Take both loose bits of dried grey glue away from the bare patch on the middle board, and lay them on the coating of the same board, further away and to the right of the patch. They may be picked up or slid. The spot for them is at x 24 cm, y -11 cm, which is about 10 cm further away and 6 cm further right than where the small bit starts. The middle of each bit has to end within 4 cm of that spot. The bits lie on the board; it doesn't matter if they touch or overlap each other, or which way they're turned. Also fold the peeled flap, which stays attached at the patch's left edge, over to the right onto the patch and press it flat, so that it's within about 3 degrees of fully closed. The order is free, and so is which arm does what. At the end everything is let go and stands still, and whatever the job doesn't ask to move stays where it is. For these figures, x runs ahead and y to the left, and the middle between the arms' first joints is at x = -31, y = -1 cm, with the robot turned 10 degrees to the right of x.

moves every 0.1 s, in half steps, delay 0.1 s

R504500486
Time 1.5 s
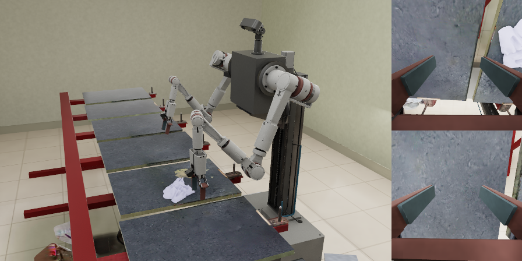C521 R451705785477597490467502595078e517692823 L502700585501600499461502592078e562679603

R509498470
R516496444501496498500
R519494424
R524494404500494500500
R530492391500492500500
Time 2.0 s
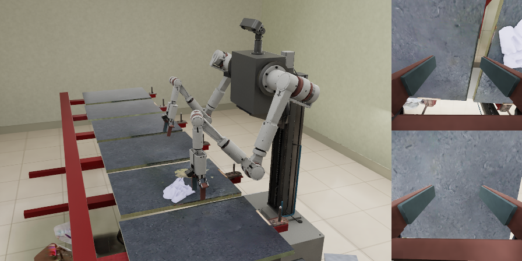C521 R455704769477597490465501594078e515692813 L502700585501600499461502592078e562678603

R532492383501492498500
R530490382501492498500
R530490382500492500500e485488425
R531492385500492500500e489484427
R533494386503490499500
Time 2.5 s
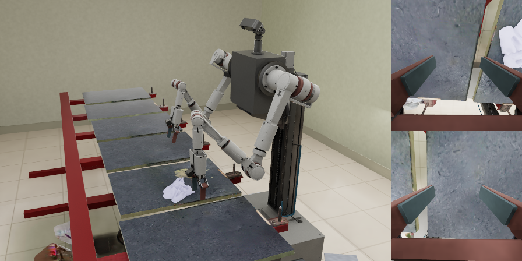C521 R464702739479597489459501591078e513690793 L502700585501600499461502592078e562678603

R534494385503490499500
R533496386501492498500
R530498391501494498500
R528500402500494500500
R527502411500494500500
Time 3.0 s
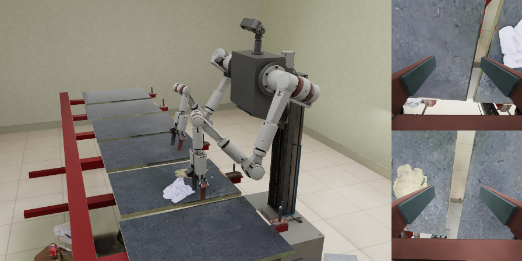C521 R472702709480597488453501588078e514685774 L502700585501600499461502592078e562678603

R523504425503494499500e484478462
R519504434e476478471
R510502450
R510502457
R508502468
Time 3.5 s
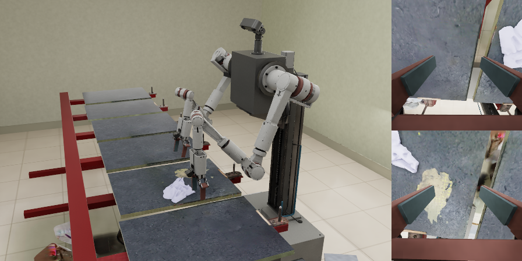C521 R477703692481597488451501587078e513680766 L502700585501600499461502592078e562678603

R506500478e476488497
R502500489e474492505
R494500501
hold
hold
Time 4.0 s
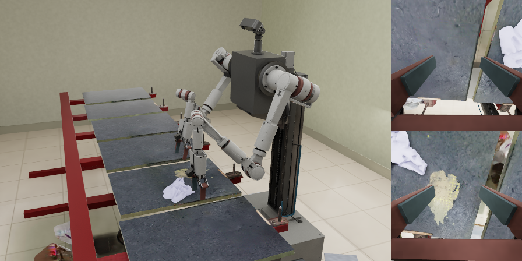C521 R478703689481597488450501587078e511679764 L502700585501600499461502592078e562678603

hold
R503506502501500498460
R510514504503500495460
R517524506505500491460
R522530506507500488460e484498507
R521530508508500486467e477494507
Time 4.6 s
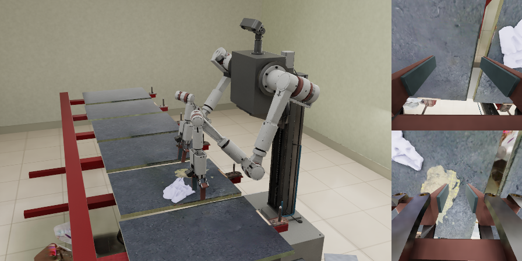C521 R482708690487599491450502587019e511679764 L502700585501600499461502592078e562678603

R512528507509500489482
R511526505508500491500
R507522504505500491500
R503516502e482498510
R500512500e478498512
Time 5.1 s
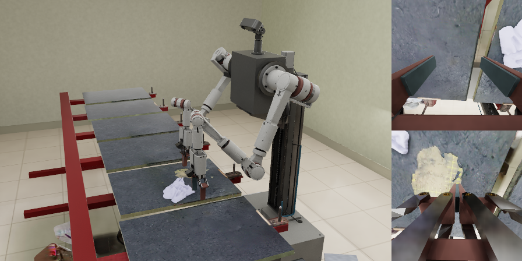C521 R486714691496600497451501587000e509679765 L502700585501600499461502592078e562678603

R496508502
hold
hold
hold
R490504494
R481510488
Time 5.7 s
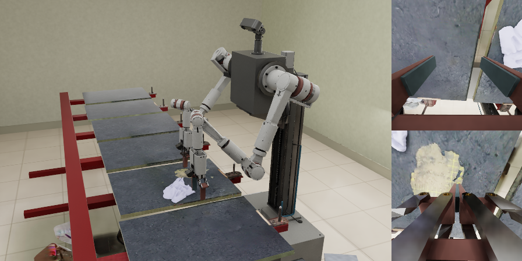C521 R484716691496600497451501587000e507678766 L502700585501600499461502592078e562678603

R483512489
R489512491
R495512497e479494508
R498512499e478496512
R486508500
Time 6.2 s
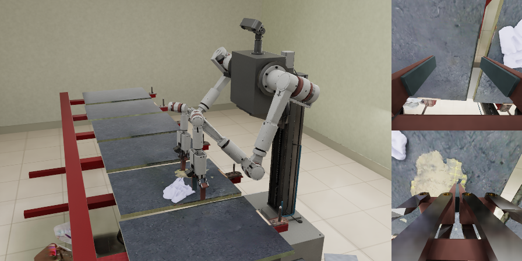C521 R482718688496600496450501587000e504677766 L502700585501600499461502592078e562678603

R480502497
R465502492
R454502490
R500500500500500500500
R500500500500500500500
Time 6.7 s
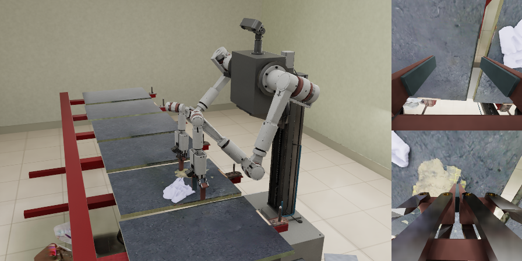C521 R483718687497600496449502586000e502676766 L502700585501600499461502592078e562678603

R504500493
hold
hold
R500506500
R500510500
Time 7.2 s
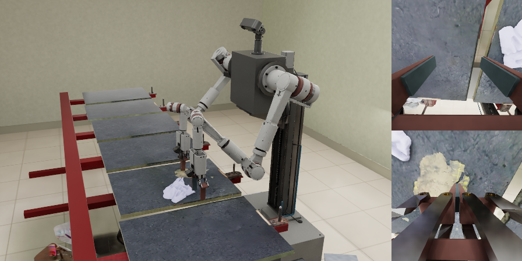C521 R482718687498600496449502586000e502675766 L502700585501600499461502592078e562678603

R491506499
R482502498
R473500495e469484504
R465500492e463480503
R458500495
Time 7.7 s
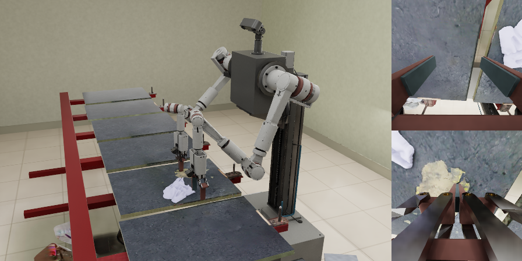C521 R477718685498600495449503586000e499673765 L502700585501600499461502592078e562678603

R461500495
R464500494
R463500496
R461500495
R462500493
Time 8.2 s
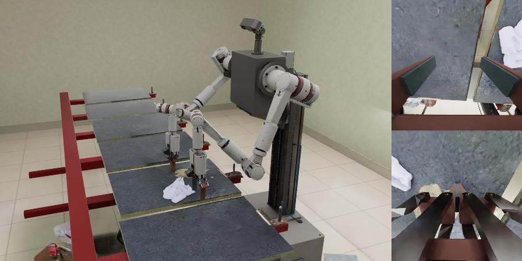C521 R467718683498600495449503586000e493669764 L502700585501600499461502592078e562678603

R462502493
R464500494e476478497
R464500494e476478497
R461500495
R461500495
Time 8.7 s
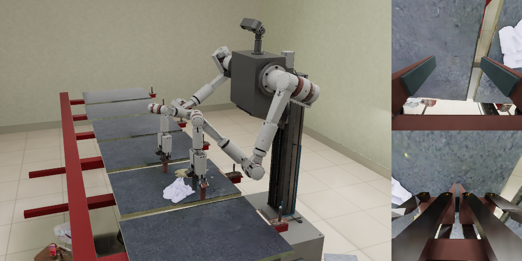C521 R457718681499600495448503586000e488663762 L502700585501600499461502592078e562678603

R461500495
R462500493
R464500494
R467500496
R470500495
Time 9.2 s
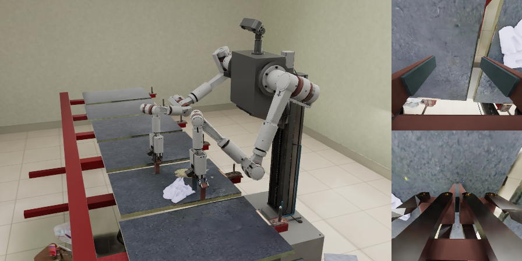C521 R448718679498600495449503586000e484658760 L502700585501600499461502592078e562678603

R476500497
R480500497
R491500499
hold
hold
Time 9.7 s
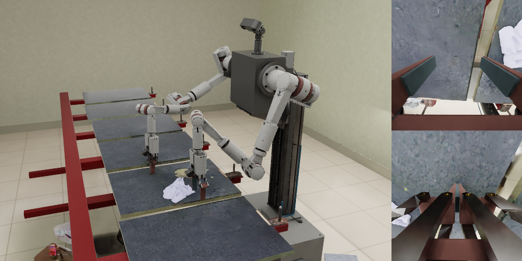C521 R444718678498600495449503586000e482655759 L502700585501600499461502592078e562678603

hold
R500486500
R502472501
R519468500
R536468499501502503500
R564482500
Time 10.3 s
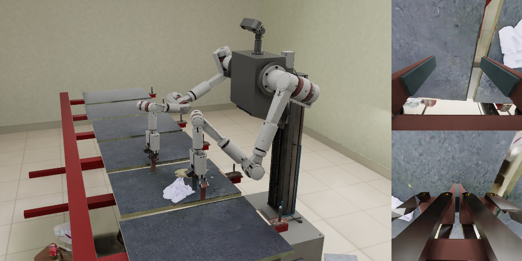C521 R447713679497600496450502586000e484656759 L502700585501600499461502592078e562678603

R586496502
R588502503
R584500501499500502500e547540496
R574502501e543532496
R569502498500500500500
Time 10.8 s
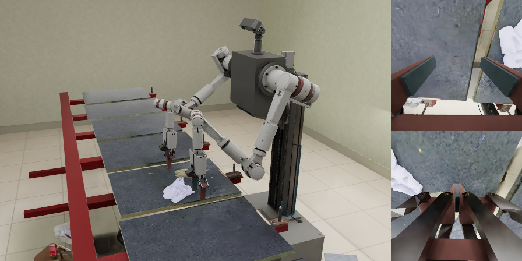C521 R470712680496600496450502587000e492665760 L502700585501600499461502592078e562678603

R552506499
R542512500
R523516500
R507518500
R502510501e492498505
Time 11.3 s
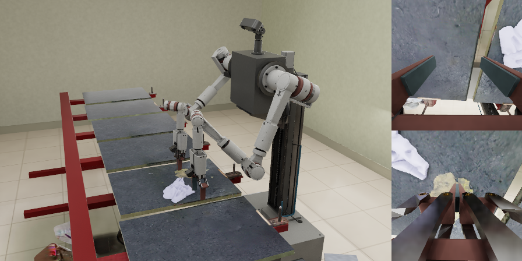C521 R478715680496600496450501587000e497669760 L502700585501600499461502592078e562678603

Re489496503
hold
hold
hold
R493504493
R485508486
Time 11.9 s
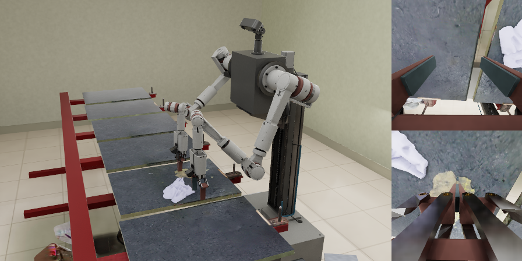C521 R478716680496600497450501587000e496669761 L502700585501600499461502592078e562678603

R487510490
R491512495
R497512498
R498512499
R491506499e485492502
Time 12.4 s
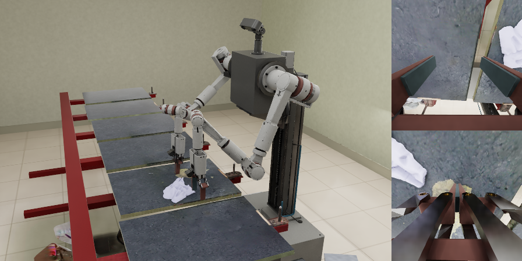C521 R475718678496600497450501587000e495667760 L502700585501600499461502592078e562678603

R482500498e480486502
R466500498
R459500498
R454502498
R453500497
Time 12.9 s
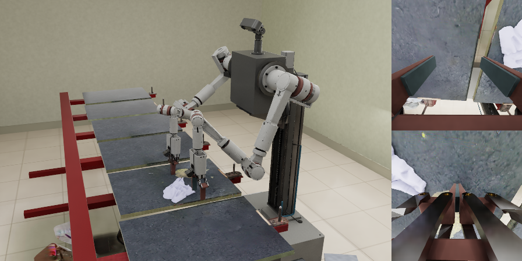C521 R468718676496600496450502586000e491664759 L502700585501600499461502592078e562678603

R453498497
R450500497
R453500497
R457500497
R463500498
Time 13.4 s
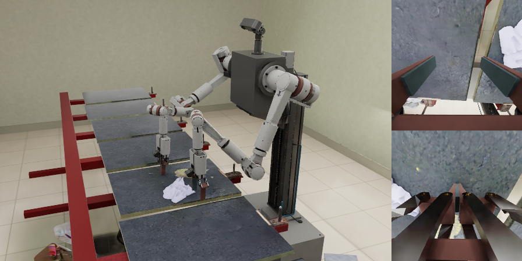C521 R455718675496600496450502587000e486658758 L502700585501600499461502592078e562678603

R468500499
R477500500
R482500498
R491500499
Re507502493
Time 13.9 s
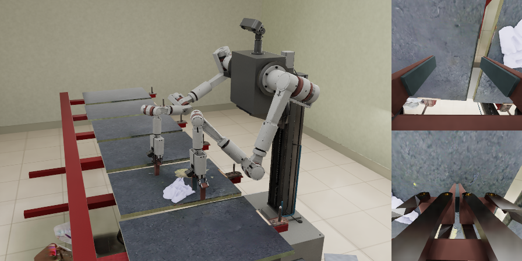C521 R449718674496600496450501587000e484655757 L502700585501600499461502592078e562678603

Re509502494
hold
hold
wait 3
R499482502 L502500515502502501500
R501464503 L503500530506502501500
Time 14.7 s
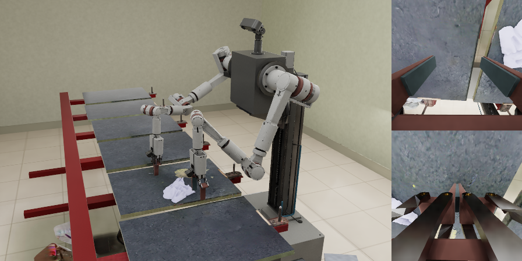C521 R449718675496600497450501587000e485656757 L502699586500600499462501592078e562679605

R509456524 L504500554512504503500
R513450543 L505500576516506505500
R513468548 L508502597520506505500
R514486546 L511502611525508506500
R512494538e511526521 L510500617528510508500
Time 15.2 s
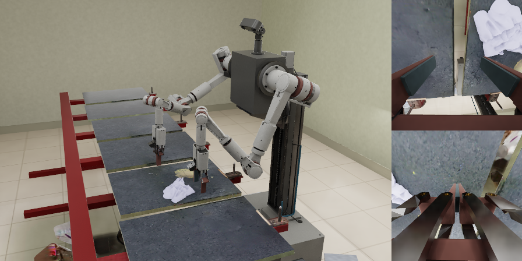C521 R452708685496600497450500587000e483659762 L504700608497599515468484593078e562683617

R508496526e511520512 L510500617528510508500
R505498510 L510500617530510509500
L511500620531512507500
L513500616529510506500
L513500616530510509500
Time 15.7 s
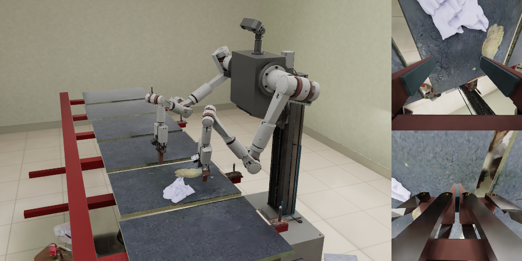C521 R453708688496600497450501587000e484662765 L507700640493590542479457588078e565686639

L511500608528510508500
L507498610527506505500e521496572
L510510586520506505500
L511520573516506505500
L511530558510502504500
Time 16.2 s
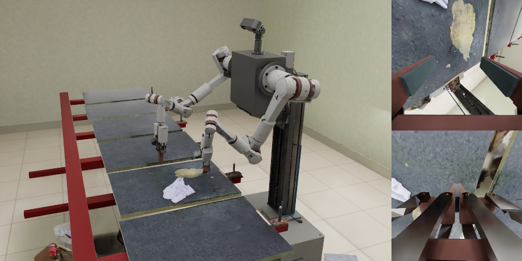C521 R453708688496600497450501587000e484662765 L508702666492578562489438577078e571686659

L509536546
L508538533
L507538523
L505528515e538520465
L503520511e534524448
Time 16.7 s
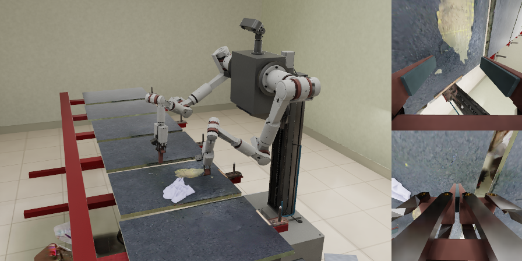C521 R453708688496600497450501587000e484662765 L509710674491577563489436576078e581690661

Re509502494 L503514502
Re509502494 L504506498
hold
hold
hold
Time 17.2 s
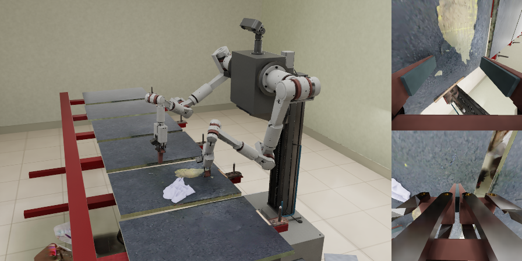C521 R453708689496600497450501587000e485663765 L510712674491577563489437577078e585692656

hold
hold
hold
L496504510
L492508516
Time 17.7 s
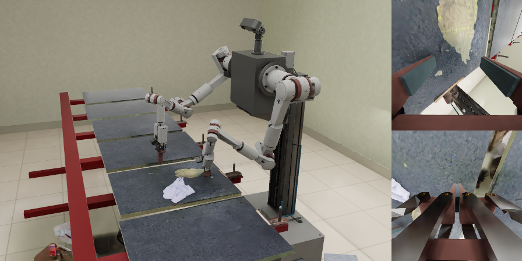C521 R453708689496600497450501587000e485663765 L509713675491577563489437577078e585692655

L491504515e508510460
L490502513e509512444
L492504505
L489500510
L485496512e496504457
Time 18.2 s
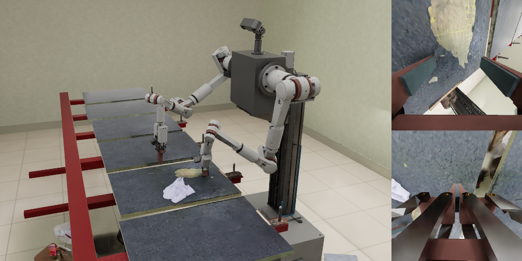C521 R453708689496600497450501587000e485663765 L507714678492578563489437577078e586694649

L485492512e495506443
L489496507
L486494510
L482496514e487500464
L478498517e486500454
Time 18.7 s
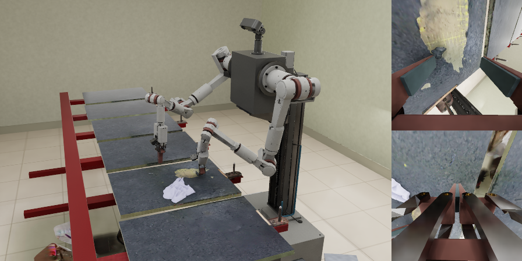C521 R453708689496600497450501587000e485663765 L502711683491577564489436576078e583694642

L483504508
L486506510
L490510508e499500471
L495510504e504502460
L501508498
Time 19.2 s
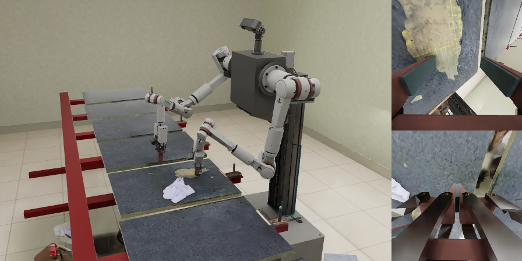C521 R453708689496600497450501587000e485663765 L498713685491577563489436576078e581694635

hold
hold
hold
R500500500502500501540 L502488497
R500500500502500501540 L505474496
R500500500500500500540 L510466487
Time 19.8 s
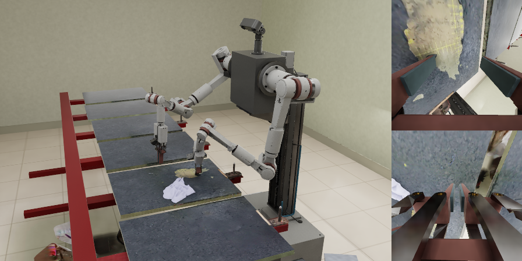C521 R453708689495600497450500587028e485663765 L499711684491577563489437577078e581693632

R500500500500502500540 L515462476e494496464
R500500500500502500536 L514468473e499498460
R500500500500500500523 L513478471
R500500500500500500508 L511484479
L507490485
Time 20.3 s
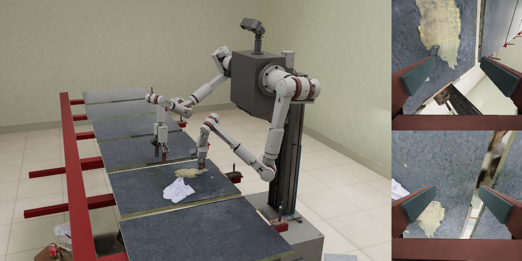C521 R453708689495600497451500587077e485663765 L503704679492577563490436576078e580693627

L503494495
L499498497
hold
hold
hold
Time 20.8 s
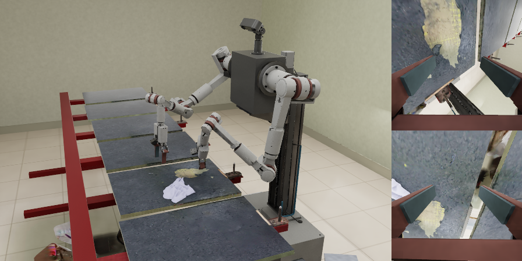C521 R453708689495600497451500587077e485663765 L504703678491577563489436576078e580693627

hold
hold
hold
hold
hold
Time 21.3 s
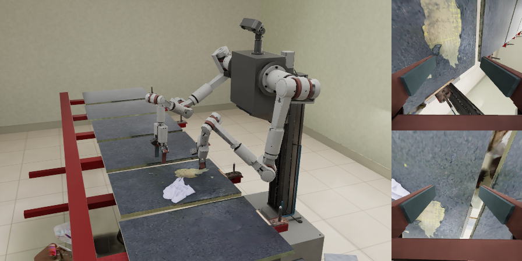C521 R453708689495600497451500587077e485663765 L503703678491577563489436576078e580693627

hold
hold
hold
hold
hold
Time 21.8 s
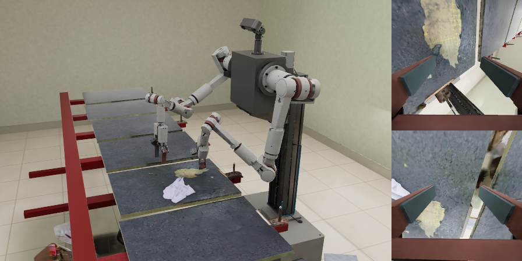C521 R453708689495600497451500587077e485663765 L503703678491577563489436576078e580693627

done
